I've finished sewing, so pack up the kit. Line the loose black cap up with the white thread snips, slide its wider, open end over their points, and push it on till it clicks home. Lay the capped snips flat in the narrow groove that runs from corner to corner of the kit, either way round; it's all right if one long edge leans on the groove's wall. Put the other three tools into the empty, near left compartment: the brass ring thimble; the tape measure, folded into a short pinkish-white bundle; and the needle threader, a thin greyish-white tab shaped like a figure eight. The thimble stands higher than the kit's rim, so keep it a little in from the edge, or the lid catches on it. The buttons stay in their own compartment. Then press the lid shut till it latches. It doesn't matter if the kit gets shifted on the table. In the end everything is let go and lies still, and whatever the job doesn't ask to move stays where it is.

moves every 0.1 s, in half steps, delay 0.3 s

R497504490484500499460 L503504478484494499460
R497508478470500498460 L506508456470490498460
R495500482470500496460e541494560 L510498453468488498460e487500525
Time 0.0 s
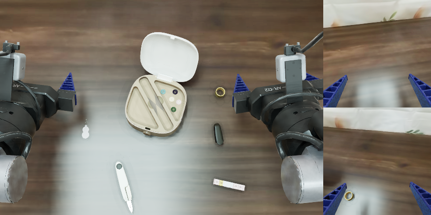C574 R550695327486557581599500516104e564661208 L444697328512556582599498486103e433663207

R497504482468500496467e554488567 L508500452466488498469e472498533
R493504480466496496479 L510500451466490500482
R491504480466498498492 L510502451466490500493
R495506480466500496500e526480575 L512502451468488498500e480494545
R495506480466498496500e532472576 L512502451466488498500e470492548
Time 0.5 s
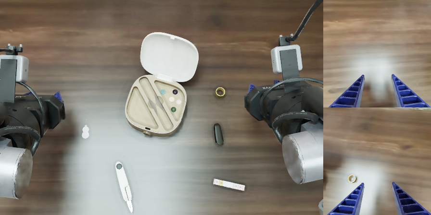C574 R549698319488581557599503516040e570659222 L445700313505581558600494500041e431662214

R495508480466496496500 L509504449466490500500
R493508480466498498500 L512506451466490498500
R493508480464500496500e510468570 L515508449464488498500e380444576
R489508481464500496500e512462570 L510506451464488500500e354420590
R495508480466498496500 L505510446460490504500e396420585
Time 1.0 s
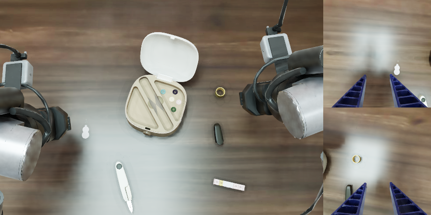C574 R548701314490594531599505516039e574654238 L448701300503594533599492512040e426659226

R491510478464500496500 L510510451464492504500
R495510480464500494500e516440569 L520510455466490500500
R493508482466498494500 L522510457464488500500e495464552
R493508486468500496500 L534512458474492501500e504478538
R489508485470500498500 L546514460486496501500
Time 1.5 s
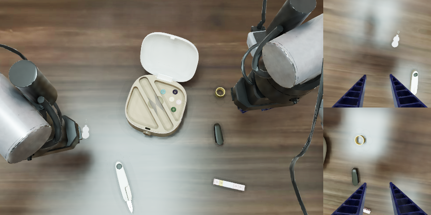C574 R544703307492600498599508513039e575644255 L453704286503600501597497524040e409647242

R491506488478500497500 L544512464492498498500
R485508489482500497500 L549512473
R477510489482500497500e468468534 L559516477e521496525
R475512489482498499500e468466532 L565514477e520488531
R492508496490500497500 L538508490
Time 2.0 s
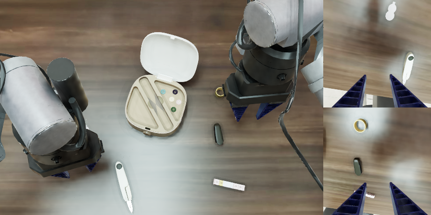C574 R542705304494597476599509511039e570634266 L464707277503599488595500530040e412645248

R484514493 L534512490
R474518493 L532514492
R474518493 L532514490e507484526
R480516495e494492506 L524512495e500474532
R484512497e498488508 L512510497
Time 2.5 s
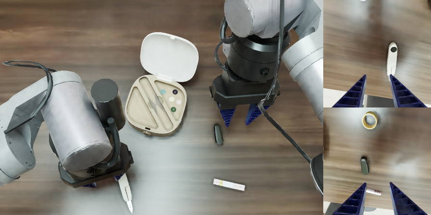C574 R536709302495594467599509511039e563630271 L476710273504599487596500529040e417644253

R496508500 L512508495
R494508498 L514506495
R488508497 L512504497e501478524
R488506499 L512504497e499472528
R490506499e498490506 L506506502
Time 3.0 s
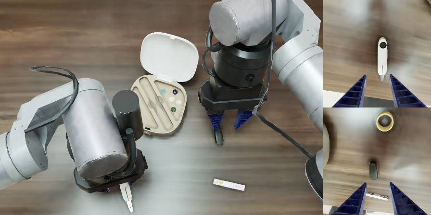C574 R532712301495594467599509511039e561630272 L480712272504599487596500529040e419642257

R492506498e500488508 L508506498
R504504502 L506502500
Le498490508
Le498490508
L496502502
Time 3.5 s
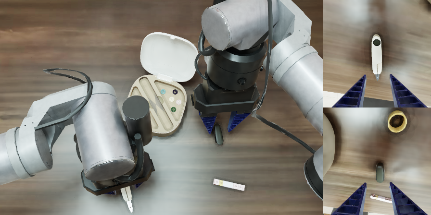C574 R530713300495594467599509511039e560629272 L483713271504599487596500529040e419640260

hold
hold
hold
hold
R500516498 L496518500
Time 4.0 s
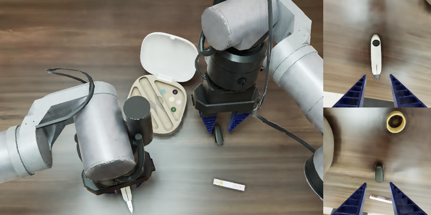C574 R530713300495594467599509511039e560629272 L483713271504599487596500529040e419639260

R502534498 L494538500
R500532494 L494536498
R502522494 L500522496
R500514496 L502510498
R500510496 L502506496
R498504498500502500461 L502504498500502500460e500492508
R498502498500500500461 L502502498500502500460e500492508
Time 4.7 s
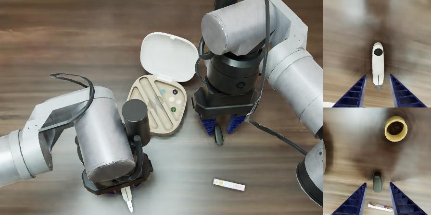C574 R530719300495594468599509511039e558630272 L482719271504599487596500529040e419640259

R500502498500500500476 L498500502500500500475
R500502498500500500486 L500500500500500500484
R500502498500500500486 L500500500500500500484
R500502498500500500486 L500500500500500500484
R500484496500512500490 L502480504500492500490
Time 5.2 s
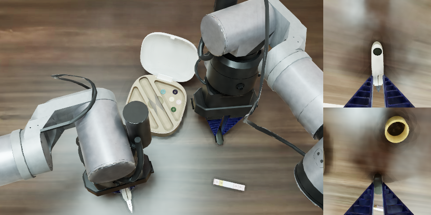C574 R530719300495595468599509510015e558630272 L482720271504599487596500529017e419639260

R500466496500526500490 L504460508500484500490
R498468496500532502490e556492495 L507462512500478498490
R494478494500536502490e550494493 L507474512500472498490
R502486494500536498490 L505482512500470500490
R498484492500536502490 L507484514500472500490
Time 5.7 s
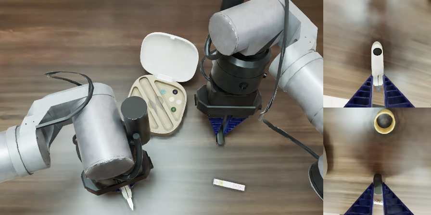C574 R529715300489594469599509493015e565630270 L483714273505599488592500539017e419638260

R495484490500536502490 L507488516500472500490e496490508
R497486488500536502490 L509490518500470500490e496488508
R493488486500536502490 L507492520500470500490
R497490486500538500490 L509492520500470500490
R495490484500538502490 L509494520500470500490
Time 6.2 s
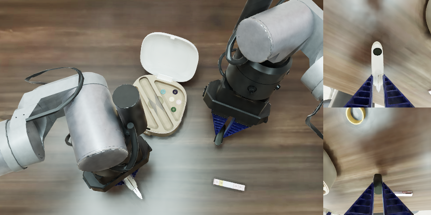C574 R530711298480594474591508459015e577632265 L484711276508599489578501563017e418638261

R497492484502536502490 L511496519500470498490
R495494484502536500490 L511498519500470498490
R493494484500536500490 L513498519500470500490
R493494484500536502490 L513496519500470500490
R493496484502538502490 L513496517500470500490
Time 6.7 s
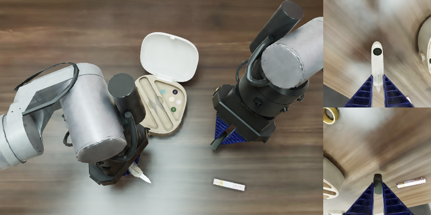C574 R529709293472595484568508427015e588635256 L487709282511599492555501584017e418638261

R489496487502538500490 L515498517500470500490
R485496487500536500490 L517498515500470500490e506498506
R484496491500536502490 L517498513500470500490e506498506
R486496491500536502490 L517498513502470500490
R484496493502536500490 L521498511502470500490
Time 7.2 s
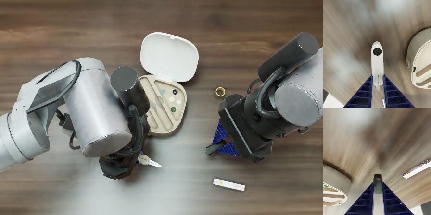C574 R527709290468595495537508408015e594638247 L490709286512599495529501596017e421639260

R484496495502536500490 L522498507500472498490
R486496495500520502490 L516498503500484498490
R486498497500510502490 L512500501500492500490
R486498501500510500490 L514500501500494500490
R484498497500510502490 L514498501500494500490
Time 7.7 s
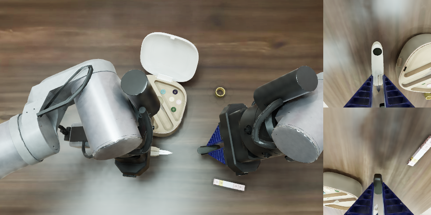C574 R524708289468595505510509401015e595641241 L494708288513599499507500600017e424640261

R486498497500510500490 L512498501500492500490
R486498497500510500490 L514500501500492500490e508492510
R484498497500508500490 L516500501500494500490e509492512
R492500496 L508500502
R496500496
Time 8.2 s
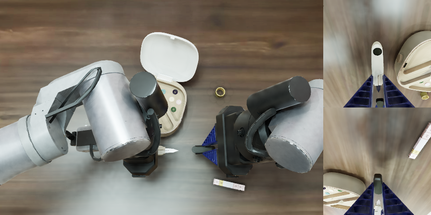C574 R521708290469595508500509400015e594643239 L498708289513599500500500600017e426641261

hold
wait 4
R486498501
R474498501
R468498504498500502490
R468500502
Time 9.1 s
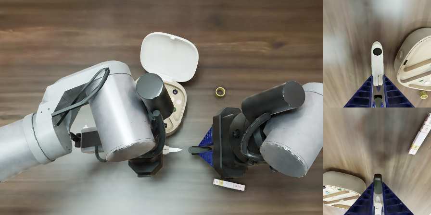C574 R520708289469595508499508400015e593644240 L498708289513599500500500600017e427640262

R470498502
R474498501
R482500503
R484500503
R486500503
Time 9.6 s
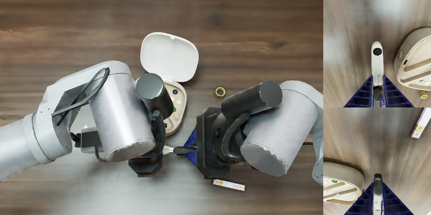C574 R511708289468594507499508400015e588646242 L498708289513599500500500600017e427640262

R486500503
R492500500
R490498501
R484498501
R484498501
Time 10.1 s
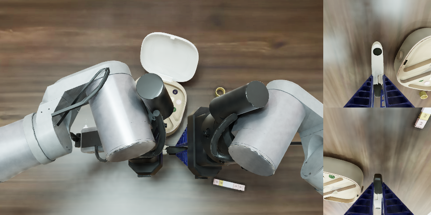C574 R509708289468595507499508400015e585647244 L498708289513599500500500600017e427640262

R488498499
R494498500
R494498500
R494498498
R494498498
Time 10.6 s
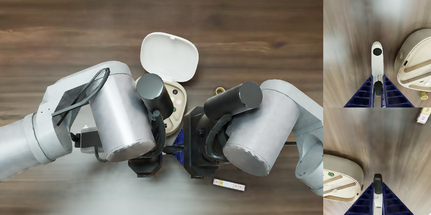C574 R507708289469595508499508400017e584647244 L498708289513599500500500600017e427640262

R494498498
R496498498
R496498498
R496498498
R496498498
R496498498
R496498498
R496498498
R496498498500500500527
R496498498500500500527
R498500500500498500521
R504502504 L496502498
R504500504 L496502498
R504500504
R504500502
R532502506 L492492500
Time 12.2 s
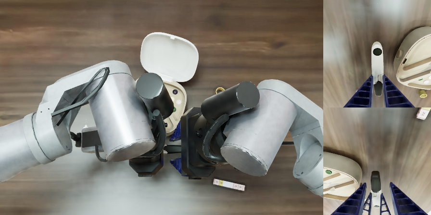C574 R506708289468594507499507400040e585647244 L499708289514599500500500600017e426640262

R561502509 L486482501
R558502507 L486480503
R545502526498502498500 L495488512500512500490
R540504546496502498500 L499494520500526500490
R536504546498502496500 L499496524502522500490
R531504549498502494500 L499498520500522500490
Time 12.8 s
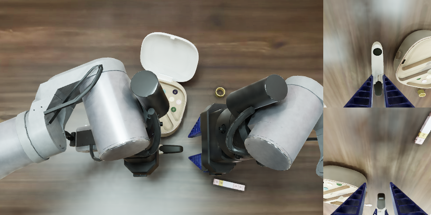C574 R518708293469595506500507400040e589644245 L497705290513599498507501600017e426638264

R527504559496500494500 L501500520500526500490
R521502555 L501498520500522500490
R521504553496502496500 L501498520500522500490
R523506559494500494500 L499498524500528500490
R521504553496500494500 L499500520500522500490
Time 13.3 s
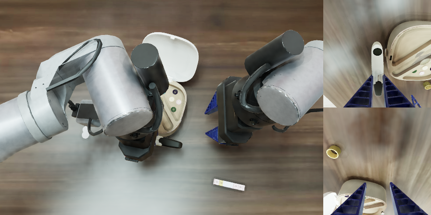C574 R525709305473596505500505400040e587640252 L497704294513599496527501596017e428635267

R521512549496502494500 L501500522500524500490
R521520549496502496500 L501500524500534500490
R512514531e469496522 L501498520502520500490
R507510516e479500511 L499500520500520500490
R503508514498500500500 L499500524500532500490
